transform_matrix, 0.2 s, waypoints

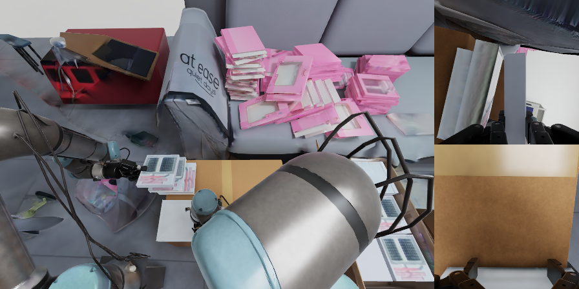R 221 69 -91, -1 17 -98, -100 -2 0, 87. L 410 309 3, 1 -100 0, 23 0 97, 25. Camera 67 -28 778, 53 2 -85, 2 -100 -1
right matrix: 0.019 -1.000 -0.006 0.221 -0.985 -0.020 0.173 0.069 -0.173 0.003 -0.985 -0.091; gripper: 0.087
left matrix: 0.972 0.234 0.011 0.410 0.012 -0.001 -1.000 0.309 -0.234 0.972 -0.004 0.003; gripper: 0.025

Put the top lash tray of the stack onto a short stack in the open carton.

right matrix: 0.024 -1.000 -0.005 0.221 -0.985 -0.024 0.174 0.090 -0.174 0.000 -0.985 -0.092
left matrix: 0.862 0.507 0.001 0.401 0.004 -0.006 -1.000 0.297 -0.507 0.862 -0.008 0.022; gripper: 0.000
